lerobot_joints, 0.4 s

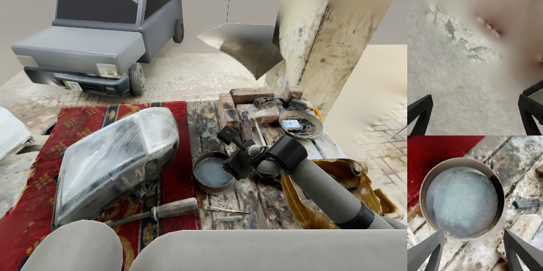R joints 2 34 -35 -139 -2 73 -15, 445 -29 146, 47 36 -80, 74 -66 14, 62. L joints 46 20 50 -97 8 62 -8, -1 542 -100, -21 33 -92, 59 -70 -39, 89. Torso joints 709. Base. Camera 63 58 666, 69 1 -72, 0 -100 -1
{"right_j1.pos": 2.4, "right_j2.pos": 33.7, "right_j3.pos": -35.0, "right_j4.pos": -139.4, "right_j5.pos": -1.7, "right_j6.pos": 72.8, "right_j7.pos": -14.6, "right_grip.pos": 69, "left_j1.pos": 45.9, "left_j2.pos": 19.7, "left_j3.pos": 50.1, "left_j4.pos": -97.4, "left_j5.pos": 8.3, "left_j6.pos": 62.2, "left_j7.pos": -7.8, "left_grip.pos": 99, "t1.pos": 709.2, "forward.pos": 0.0, "left.pos": 0.0, "turn_left.pos": 0.0}

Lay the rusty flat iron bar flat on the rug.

{"right_j1.pos": 2.1, "right_j2.pos": 13.5, "right_j3.pos": -19.7, "right_j4.pos": -122.5, "right_j5.pos": -0.7, "right_j6.pos": 76.6, "right_j7.pos": -7.6, "right_grip.pos": 70, "left_j1.pos": 45.9, "left_j2.pos": 19.7, "left_j3.pos": 50.1, "left_j4.pos": -97.4, "left_j5.pos": 8.3, "left_j6.pos": 62.2, "left_j7.pos": -7.8, "left_grip.pos": 99, "t1.pos": 709.2, "forward.pos": 0.0, "left.pos": 0.0, "turn_left.pos": 0.0}
